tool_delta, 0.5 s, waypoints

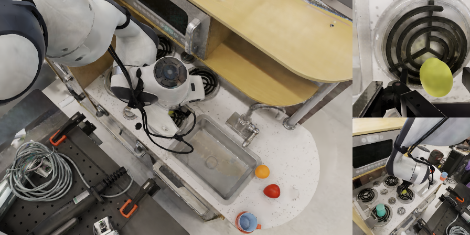R -19 861 374, -3 98 19, -81 -14 58, 71. Camera 960, 0 93 37, 100 0 0

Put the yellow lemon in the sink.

R499500499500500500495
